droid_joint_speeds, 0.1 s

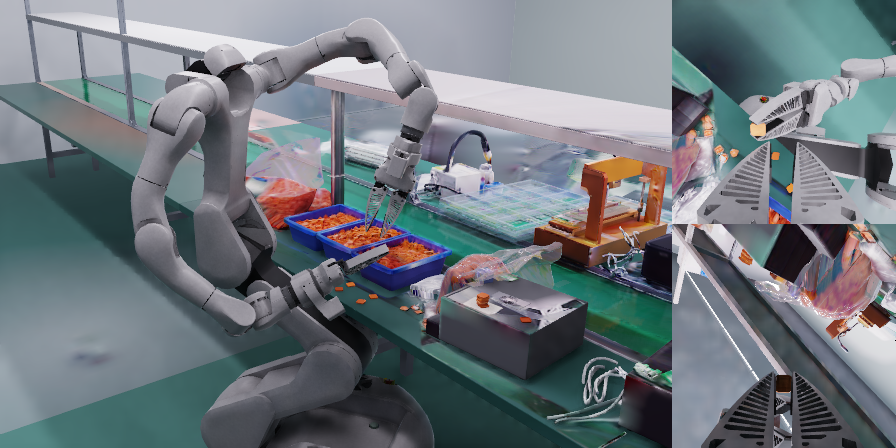R joints -101 -23 -18 -76 140 -57 34, 457 -76 193, 77 49 41, -21 80 -56, 21. L joints -31 14 122 -82 -81 51 -56, 430 -45 238, -27 -26 -93, -95 -10 30, 31. Camera 908 -1672 869, -32 88 -34, 94 34 0

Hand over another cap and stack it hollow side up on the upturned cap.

[0.75, -0.73, 0.14, 0.09, -0.43, 0.05, -0.58, 0.84, 0.13, -0.01, 0.02, -0.57, -0.11, 0.12, 0.90, 0.71]
